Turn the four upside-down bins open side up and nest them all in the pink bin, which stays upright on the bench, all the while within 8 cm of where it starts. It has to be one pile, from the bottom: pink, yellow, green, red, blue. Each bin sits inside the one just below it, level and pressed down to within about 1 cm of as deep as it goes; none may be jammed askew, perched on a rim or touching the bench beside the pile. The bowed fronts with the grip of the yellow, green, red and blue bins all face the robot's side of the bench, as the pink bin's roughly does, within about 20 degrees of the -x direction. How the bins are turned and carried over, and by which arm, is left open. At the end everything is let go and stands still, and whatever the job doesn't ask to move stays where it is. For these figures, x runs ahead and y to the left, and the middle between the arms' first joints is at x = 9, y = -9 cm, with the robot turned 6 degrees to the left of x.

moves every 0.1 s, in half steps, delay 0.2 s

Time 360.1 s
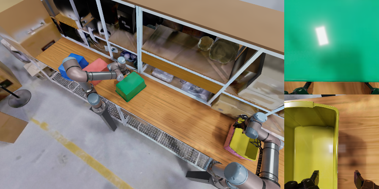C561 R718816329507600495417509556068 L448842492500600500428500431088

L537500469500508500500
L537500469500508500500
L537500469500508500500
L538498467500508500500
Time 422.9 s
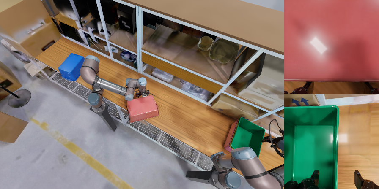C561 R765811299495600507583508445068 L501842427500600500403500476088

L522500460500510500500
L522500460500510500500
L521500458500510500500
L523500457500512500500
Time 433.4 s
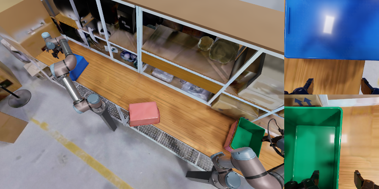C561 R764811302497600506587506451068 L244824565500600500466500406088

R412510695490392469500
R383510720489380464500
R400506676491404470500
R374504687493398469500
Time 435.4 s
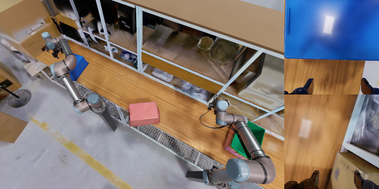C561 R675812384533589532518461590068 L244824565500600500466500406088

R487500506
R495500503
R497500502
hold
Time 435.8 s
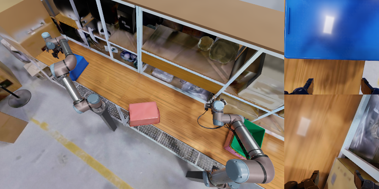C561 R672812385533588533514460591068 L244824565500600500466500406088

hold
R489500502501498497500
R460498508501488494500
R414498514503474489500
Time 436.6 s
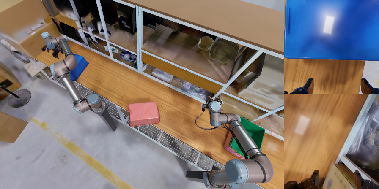C561 R662812387533587538503459591068 L244824565500600500466500406088

R239490482511428472500
R199488457513418468500
R254490458510434475500
R209488428514422470500
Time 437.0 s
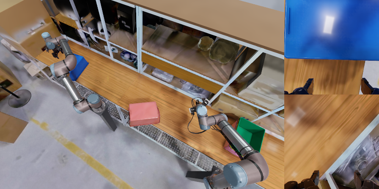C561 R629811387529581552467458585068 L244824565500600500466500406088

R286492438512444478500
R238490402516430473500
R304492420513448480500
R254490378517434475500
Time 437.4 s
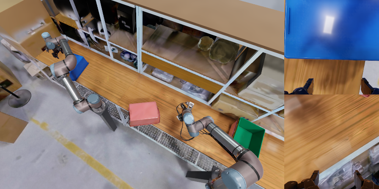C561 R597809380521575563440459568068 L244824565500600500466500406088

R312492401513450480500
R268490356518438477500
R326492385514452482500
R288490340519442478500
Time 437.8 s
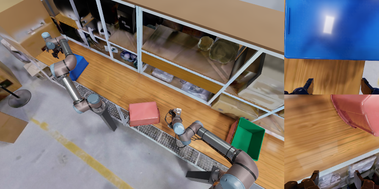C561 R570808367511569572421462548068 L244824565500600500466500406088

R342492373514456484500
R314490331519446481500
R305490299521440480500
R343492332518452484500
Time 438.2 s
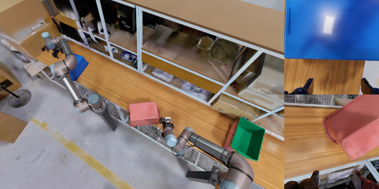C561 R550807352501564577411465530068 L244824565500600500466500406088

R345492314520450483500
R363492317519454486500
R379492326518458487500
R407494355515466490500
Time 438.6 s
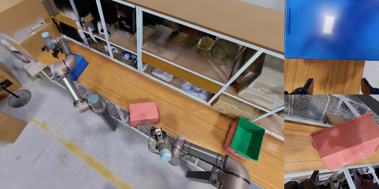C561 R529806331488558580405471506068 L244824565500600500466500406088

R440496401510476494500
R466498441507486496500
R484498470503494498500
R494500487
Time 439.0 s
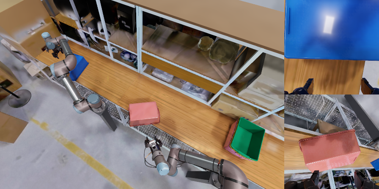C561 R516806313478554581404475490068 L244824565500600500466500406088

R499500494
hold
hold
hold
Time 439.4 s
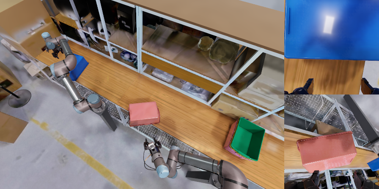C561 R515805310476553581404476488068 L244824565500600500466500406088

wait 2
R494500506499500503500
R475502520502504511500
R451504543507508522500
R422510568511516536500
R399520594515522550500
R383536614519528564500
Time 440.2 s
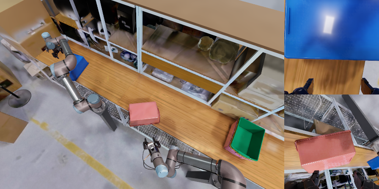C561 R511806313476551583405471490068 L244824565500600500466500406088

R378558629520532577500
R385582636524534587500
R403608639525536596500
R429636632525536600500
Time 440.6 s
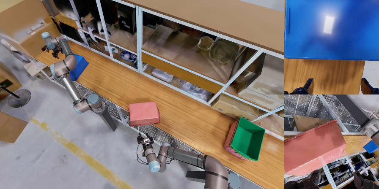C561 R496810327474537589416447497068 L244824565500600500466500406088

R461660622525534604500
R495680605525532604500
R526694587524530603500
R554698568523528597500
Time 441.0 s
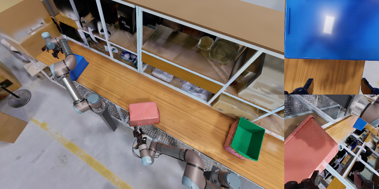C561 R487827342476516596445417501068 L244824565500600500466500406088

R572694551522524588500
R581678534519520575500
R578650522516516563500
R564614512513510546500
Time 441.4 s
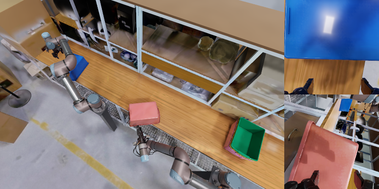C561 R493850350484499599481402496068 L244824565500600500466500406088

R545574507507506531500
R528544504503504517500
R515522502503502508500
R508510502
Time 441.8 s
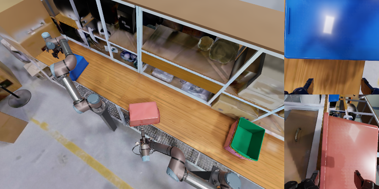C561 R500863352489492599499400492068 L244824565500600500466500406088

R504504502
R502502503
hold
hold
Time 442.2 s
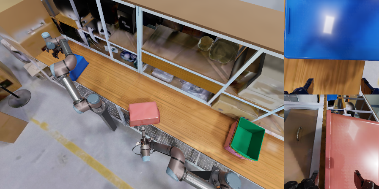C561 R501864352490491599501400491068 L244824565500600500466500406088

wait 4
R505498508
R512498519
R512498519
R516494525
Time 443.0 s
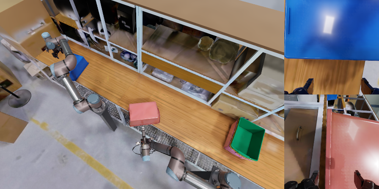C561 R501864353490491599500400491068 L244824565500600500466500406088

R517490532
R514490526
R516490530
R519490533499498503500
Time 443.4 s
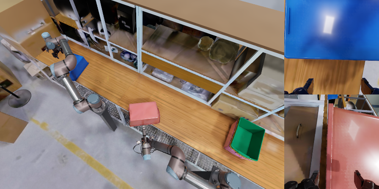C561 R503864356490491599500400491068 L244824565500600500466500406088

R515492528
R514492526
R512492523
R512492523
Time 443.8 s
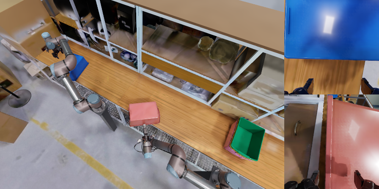C561 R505864359489492599500400492068 L244824565500600500466500406088

R512492523
R509488518
R506482513
R504472510
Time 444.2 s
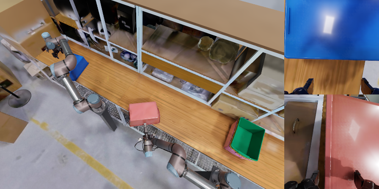C561 R507864362489492599501400492068 L244824565500600500466500406088

R501462506
R500454504
R499450503
R499446503
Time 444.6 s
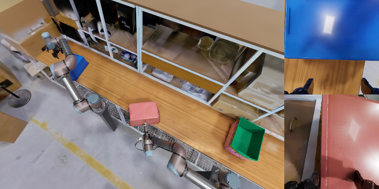C561 R507861363489492599501400492068 L244824565500600500466500406088

R501454502
R499454503500500500492
R499452503500500500492
R499450503500500500492
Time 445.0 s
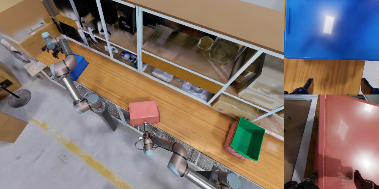C561 R507855363489492599501400492068 L244824565500600500466500406088

R500446504
R500446504
R499446506
R499448506
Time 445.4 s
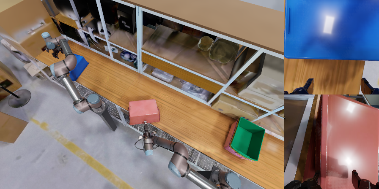C561 R507851364489492599500400492061 L244824565500600500466500406088

R499448506
R500446507
R500446507
R500446507
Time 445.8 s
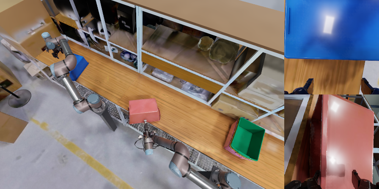C561 R507845365489492599500400492061 L244824565500600500466500406088

R498446508
R498444508
R498448508
R498446508501500502492
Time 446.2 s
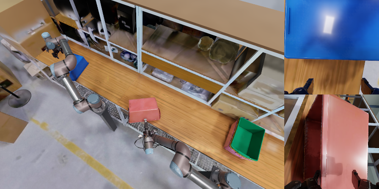C561 R507839366489492599500400492061 L244824565500600500466500406088

R501448509501500502492
R501446509501500502492
R499446510
R499446510
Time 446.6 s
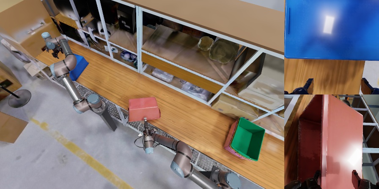C561 R507834366489492599500400492058 L244824565500600500466500406088

R500454507
R498462515
R499466524
R497474525
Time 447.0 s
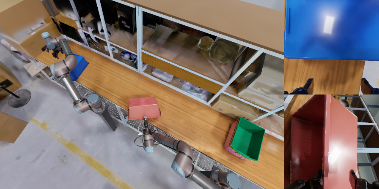C561 R507828368489491599501400491052 L244824565500600500466500406088

R497474533
R496476538
R497480533
R497482533
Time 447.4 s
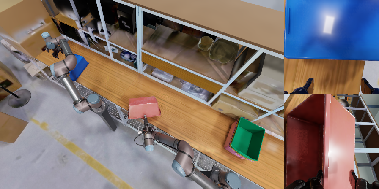C561 R506826371489491599500400491052 L244824565500600500466500406088

R496484531
R497490525500500500495
R498492520500500500495
R499486513500500500477
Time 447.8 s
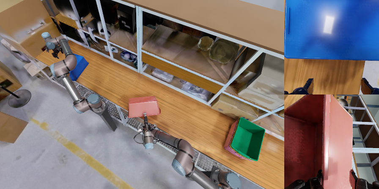C561 R506823375489491599501400491052 L244824565500600500466500406088

R500478507500500500477
R499468503500500500460
R501456502500500500460
R500454500500500500461
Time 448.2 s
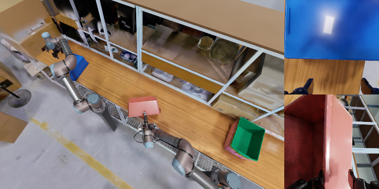C561 R506822377489491599500400491043 L244824565500600500466500406088

R502454499500500500470
R501452497500500500480
R501450497500500500489
R500446496500500500489
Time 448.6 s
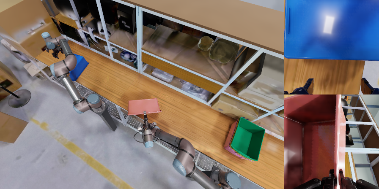C561 R506817377489492599500400491011 L244824565500600500466500406088

R501446494501500502490
R501450494
R507454500493496500490
R514460508483492496490
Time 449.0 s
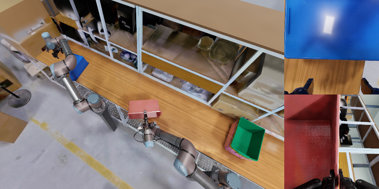C561 R506812377489492599500400492009 L244824565500600500466500406088

R521464515475488494490
R521472515478490495490
R524474516475490494490
R527474516472490494490
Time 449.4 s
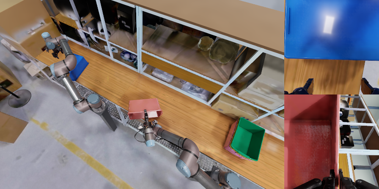C561 R507807378486499599498400498009 L244824565500600500466500406088

R531474519470488493490
R526478515475490494490
R527476516475488494490
R527476516472488494490
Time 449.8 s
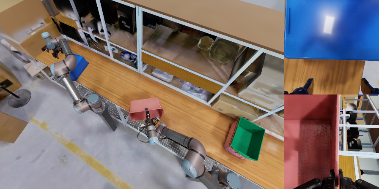C561 R510805380481510598495401510009 L244824565500600500466500406088

R529472520470488493490
R523476514476490496490
R526476515475490494491
R527476516473488495491
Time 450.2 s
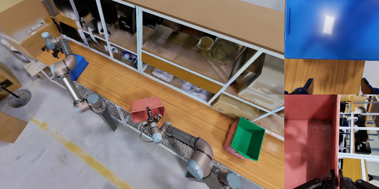C561 R513803382477522595491403521009 L244824565500600500466500406088

R531474519470488493491
R524476516475490494491
R526476515475488494491
R527474516474488493491
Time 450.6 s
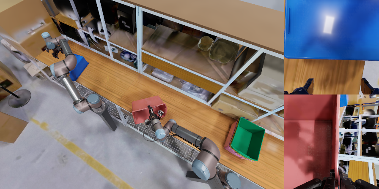C561 R516801384473533590487406531009 L244824565500600500466500406088

R530472517471486492491
R523476514477490493491
R526476515475490494491
R527474516472488494491
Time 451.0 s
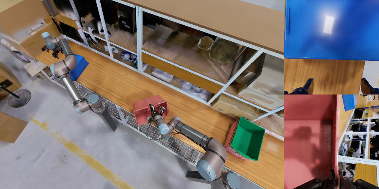C561 R518799386470542586483410539008 L244824565500600500466500406088

R529470520471488495491
R524472516476490496491
R518472510470494490491
R515470505464496487491
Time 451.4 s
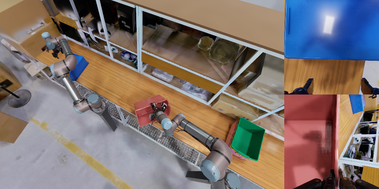C561 R521797388468553579478415548008 L244824565500600500466500406088

R511468503456498483491
R511464503449500480491
R512462500447500476491
R512462500445500476491
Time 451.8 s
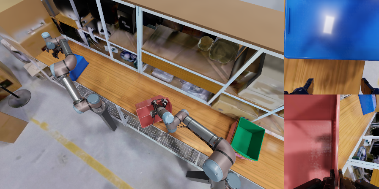C561 R523795390469566569473425560008 L244824565500600500466500406088

R511466498445500476491
R512470497444500474491
R510474496458500482491
R510482496471500488491
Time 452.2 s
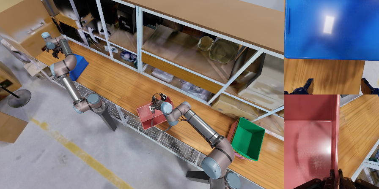C561 R524790390478584549465446576008 L244824565500600500466500406088

R507488496484502493491
R503494498491502496491
R502496499
hold
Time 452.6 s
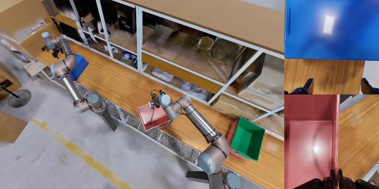C561 R525788390482590539463457582008 L244824565500600500466500406088

hold
hold
hold
hold
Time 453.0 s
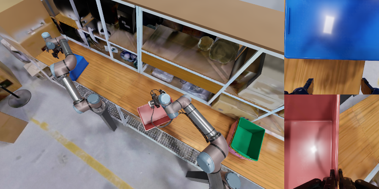C561 R525788390483591538463459583008 L244824565500600500466500406088

hold
R523496507500504500491
R587486521496514500491
R686472537487534501491
R797452540478554502491
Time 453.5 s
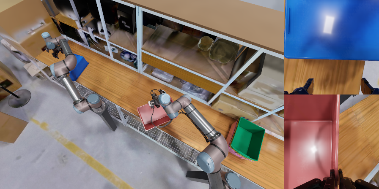C561 R526788390483591538463459583008 L244824565500600500466500406088

R763460531478548502491
R699470517482538502491
R753466497478550502491
R833462466470568505491
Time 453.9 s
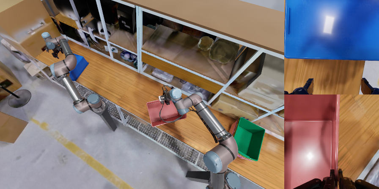C561 R556784395490594533481466592008 L244824565500600500466500406088

R792466465474560504491
R724474466481546503491
R763478429475558506491
R696484440482544504491
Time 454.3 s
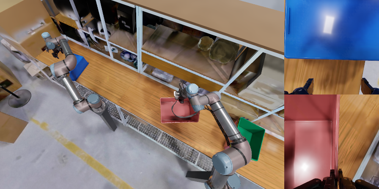C561 R590780393495597525503475597008 L244824565500600500466500406088

R767486391474564507491
R707490408478552507491
R745494363473566510491
R682498388479552508491
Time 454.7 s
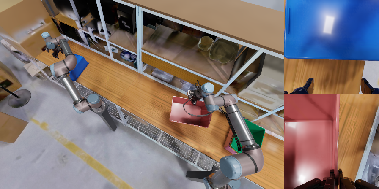C561 R613778386497598518522483596008 L244824565500600500466500406088

R699502351476562510491
R692510332474566512491
R649510361479554508491
R627512364479552508491
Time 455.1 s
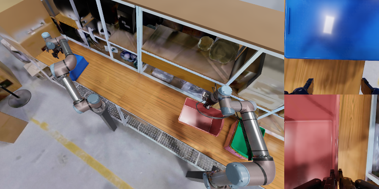C561 R642778369497600508548495587008 L244824565500600500466500406088

R590512391485540507491
R560508422489528505491
R535506450493518504491
R518502472497510502491
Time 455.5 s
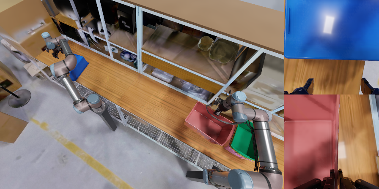C561 R656779356495600501564502577008 L244824565500600500466500406088

R508502486
R502500492
R501500494
hold
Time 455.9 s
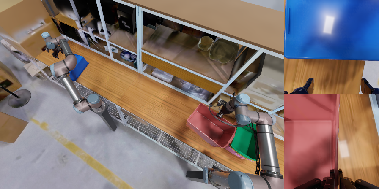C561 R659780351494600500568504573008 L244824565500600500466500406088

hold
hold
hold
hold
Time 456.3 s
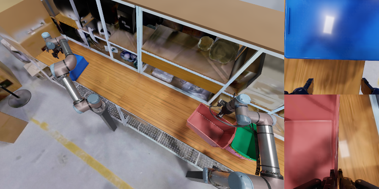C561 R660780351494600500569505573008 L244824565500600500466500406088

R507500500500502500491
R532498499501510502491
R572498495501522502491
R616496486504538502491
R663496473504556502491
R700494457507570503491
R729494436508584505491
